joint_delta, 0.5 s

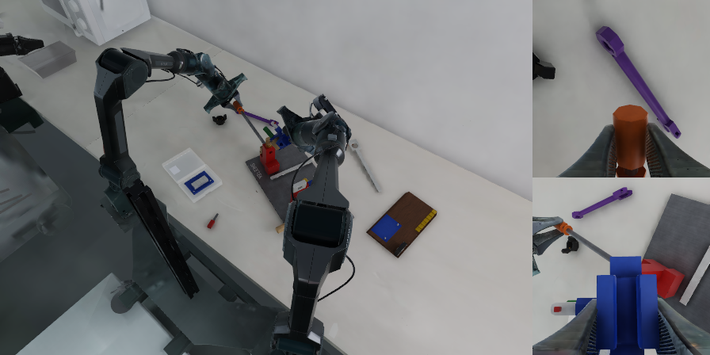R joints 29 105 -84 40 45 7, 365 16 217, 26 64 -73, 12 -76 -63, 34. L joints 12 108 -69 -28 34 -42, 441 309 93, 43 -19 -88, 84 -28 47, 21. Camera -153 -356 907, 44 39 -81, 67 -75 0

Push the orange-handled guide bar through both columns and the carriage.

R521522532473485342466 L500500500500500500479
